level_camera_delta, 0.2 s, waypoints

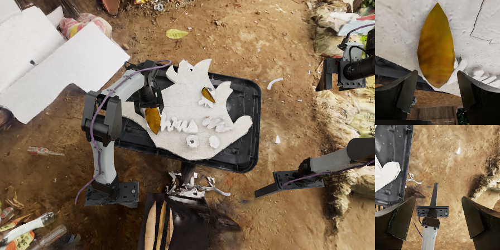R 557 603 458, -5 89 44, 100 2 7, 87. L -125 847 466, 6 100 3, 97 -7 21, 75. Camera 910, 4 90 43, 100 -5 0

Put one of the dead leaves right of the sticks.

R500500500 L500513501498500500501
